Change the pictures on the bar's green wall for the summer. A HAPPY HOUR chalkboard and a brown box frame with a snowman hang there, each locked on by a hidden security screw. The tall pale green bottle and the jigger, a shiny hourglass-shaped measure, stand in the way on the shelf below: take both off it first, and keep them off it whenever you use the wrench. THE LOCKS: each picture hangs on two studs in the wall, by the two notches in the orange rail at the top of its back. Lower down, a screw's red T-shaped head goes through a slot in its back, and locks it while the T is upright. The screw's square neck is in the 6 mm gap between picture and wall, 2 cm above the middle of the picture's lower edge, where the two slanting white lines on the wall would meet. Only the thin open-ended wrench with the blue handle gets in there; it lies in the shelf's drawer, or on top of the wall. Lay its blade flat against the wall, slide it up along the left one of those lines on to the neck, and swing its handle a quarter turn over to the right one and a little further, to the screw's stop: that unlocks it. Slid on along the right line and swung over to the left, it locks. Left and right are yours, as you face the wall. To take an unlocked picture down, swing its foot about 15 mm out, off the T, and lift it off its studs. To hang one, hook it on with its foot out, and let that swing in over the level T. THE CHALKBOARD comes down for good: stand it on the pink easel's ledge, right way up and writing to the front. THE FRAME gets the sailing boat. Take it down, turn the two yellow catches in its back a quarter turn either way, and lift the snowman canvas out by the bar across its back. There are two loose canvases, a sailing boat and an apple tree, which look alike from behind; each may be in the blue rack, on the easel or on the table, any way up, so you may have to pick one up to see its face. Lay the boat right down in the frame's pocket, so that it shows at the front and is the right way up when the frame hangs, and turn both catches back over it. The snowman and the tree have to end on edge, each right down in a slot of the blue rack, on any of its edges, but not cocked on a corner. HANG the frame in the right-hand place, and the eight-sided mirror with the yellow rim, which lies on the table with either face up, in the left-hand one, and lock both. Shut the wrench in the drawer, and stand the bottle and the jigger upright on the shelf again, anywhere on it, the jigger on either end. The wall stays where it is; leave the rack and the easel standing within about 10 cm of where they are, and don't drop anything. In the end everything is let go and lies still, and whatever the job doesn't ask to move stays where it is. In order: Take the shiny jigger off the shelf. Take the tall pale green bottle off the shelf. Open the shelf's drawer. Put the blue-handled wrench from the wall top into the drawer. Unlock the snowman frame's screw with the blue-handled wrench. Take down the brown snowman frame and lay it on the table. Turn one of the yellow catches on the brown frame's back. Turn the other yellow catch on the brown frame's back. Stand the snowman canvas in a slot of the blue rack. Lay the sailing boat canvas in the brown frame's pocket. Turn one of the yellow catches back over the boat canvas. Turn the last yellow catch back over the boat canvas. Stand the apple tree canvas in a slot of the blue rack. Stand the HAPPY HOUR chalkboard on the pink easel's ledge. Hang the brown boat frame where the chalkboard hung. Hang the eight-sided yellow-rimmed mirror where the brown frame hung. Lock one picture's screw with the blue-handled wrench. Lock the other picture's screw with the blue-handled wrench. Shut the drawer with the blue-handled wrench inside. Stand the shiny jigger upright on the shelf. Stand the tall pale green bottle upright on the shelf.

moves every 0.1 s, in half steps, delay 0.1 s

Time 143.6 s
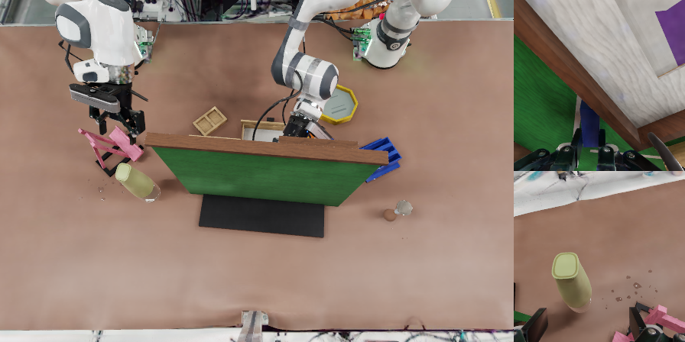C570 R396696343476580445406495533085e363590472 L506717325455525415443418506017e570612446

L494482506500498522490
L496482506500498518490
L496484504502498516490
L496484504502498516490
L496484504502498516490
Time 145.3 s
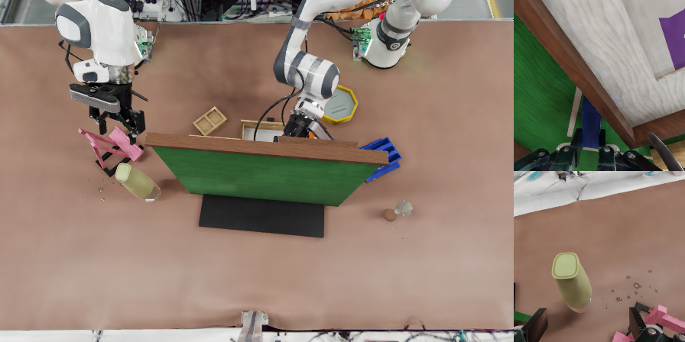C570 R396696343476580445406495533085e363590472 L506716326453523415447415507018e572611445

L516528496498498468490
L516532494498498466490
L516534494496496464490
L514530492496496470490
L512528492498496474490
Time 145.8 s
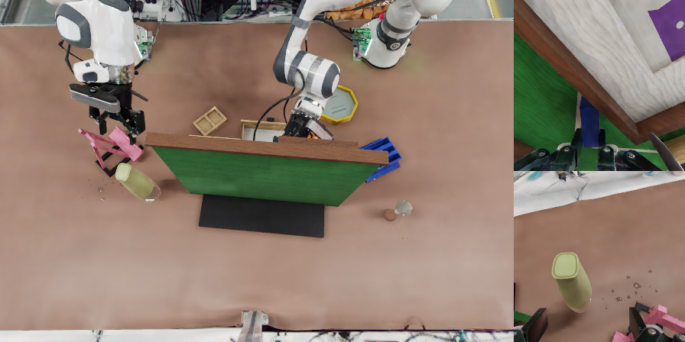C570 R396696343476580445406495533085e363590472 L507717327455526415439421508018e572611446

L512528492498496478490
L510528490498496478490
L510528490498496478490
L510528490498496480490
L508526490498498482490
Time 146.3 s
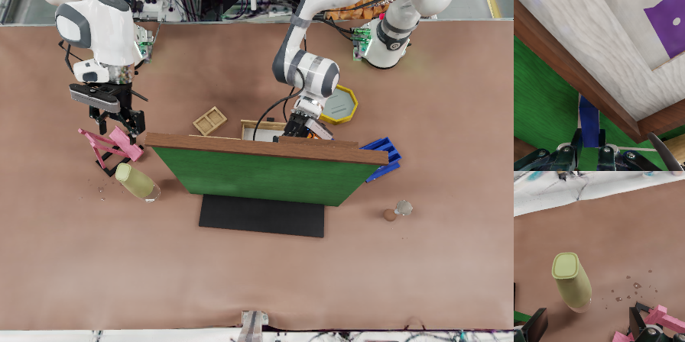C570 R396696343476580445406495533085e363590472 L508718327456528415437423507018e572611446

L506524490496500486490
L504522490496500490490
L502518490
L500514494
L500512498
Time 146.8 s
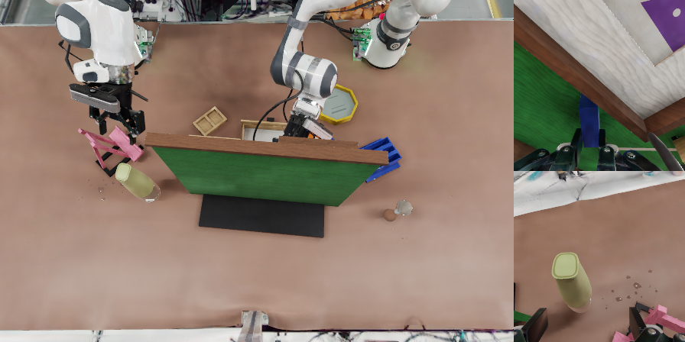C570 R396695343476580445406495533085e363590472 L509719326459529414432427508018e570612447

L500510502
L498510504
L498508506
L498508506
L498508506
L498508506
L500508506
L500508506
L500508506
L500508506
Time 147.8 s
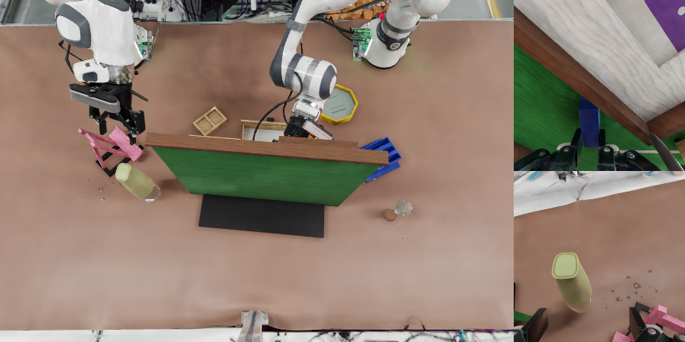C570 R396695343476580445406495533085e363590472 L509720325459529413432427508018e569613447

L500508506
L502506504
L504504502
L504504500
L504502500
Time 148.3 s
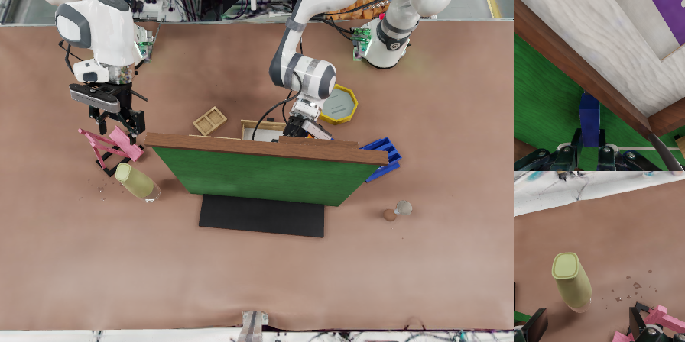C570 R396695343476580445406495533085e363590472 L508720325459529414432427508018e569613447

L502506500
L498508502
L496510502
L494512502
L492512500
L490514500
L488514498
L488512498
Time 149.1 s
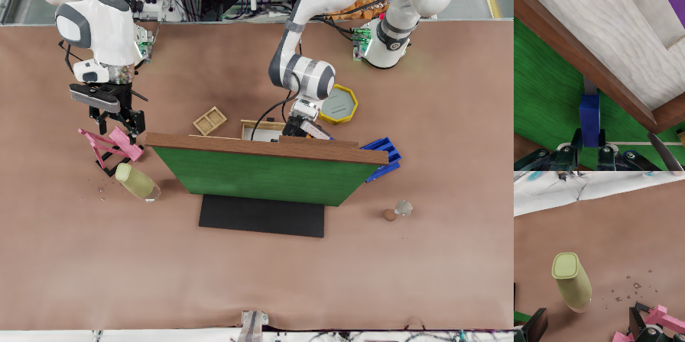C570 R396695343476580445406495533085e363590472 L507722326458529414432427509017e568614447

L488512496
L488510496
L486512496
L486512496
L484514494e490512490
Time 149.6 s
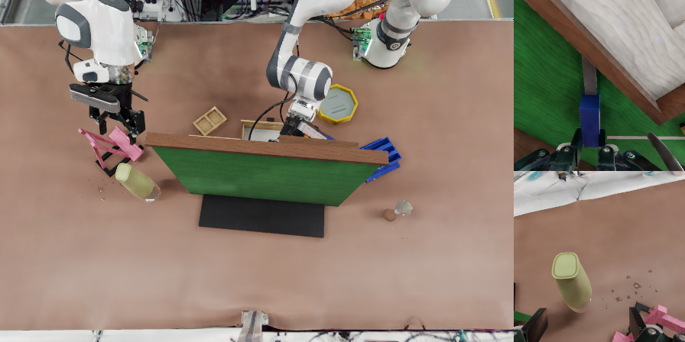C570 R396695343476580445406495533085e363590472 L505724327458530414432428509017e567615447

L484514494e490514490
L488512494
L488512494
L488512494
L488510494
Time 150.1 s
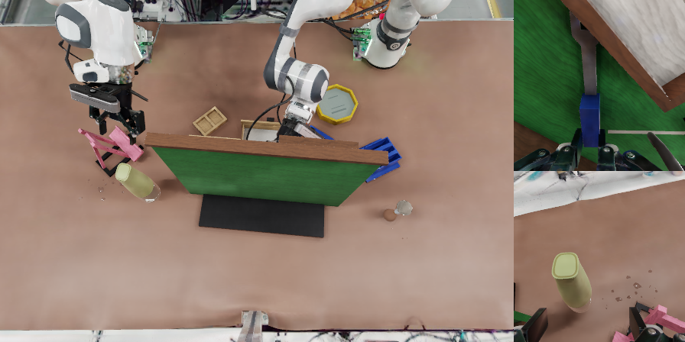C570 R396695343476580445406495533085e363590472 L503727327458530414432427508017e565617446

L486512494
L486512494
L488512494
L486512494
L486512494
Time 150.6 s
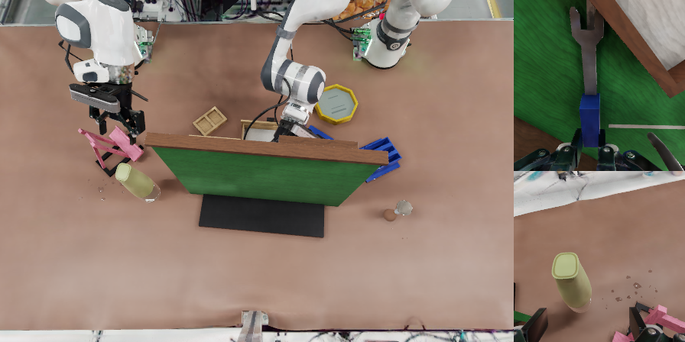C570 R396695343476580445406495533085e363590472 L501729327458530414432427508017e563619445

L488510494
L488512494
L486512494
L488510494
L490506492
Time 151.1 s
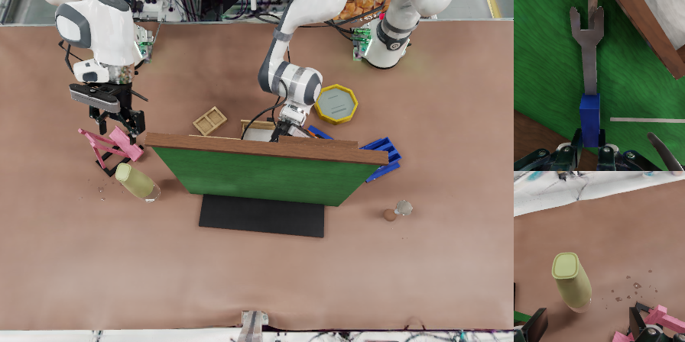C570 R396695343476580445406495533085e363590472 L499731328458530414433427508017e562621445

L494502492
L498500492
L500498492
L500498494
L498498494
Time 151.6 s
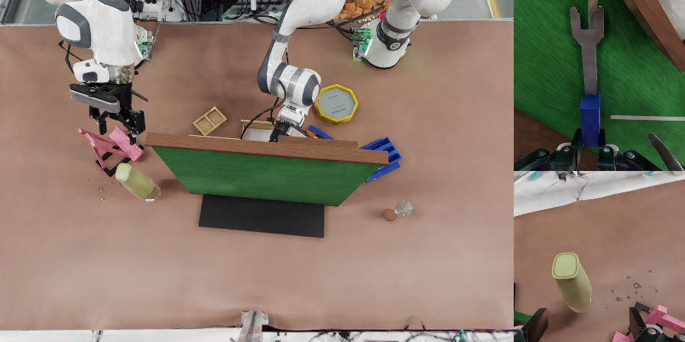C570 R396695343476580445406495533085e363590472 L498732327458529414433427508017e561622445

hold
hold
hold
hold
hold
